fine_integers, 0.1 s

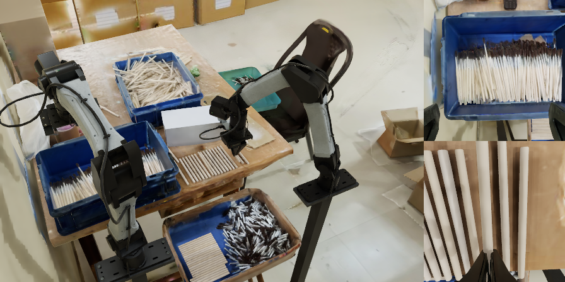R 279 -130 34, 3 3 -100, -1 -100 -3, 5. L 273 373 344, 48 0 -88, 1 -100 0, 98. Camera -587 363 981, 68 -31 -67, -42 -91 0
27906,-12958,3390,-31111,156,-407,535,27283,37313,34365,-30420,-221,-7799,9820

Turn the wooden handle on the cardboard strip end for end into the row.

28027,-12964,3103,-31201,209,-478,0,27280,37312,34369,-30421,-221,-7799,9820
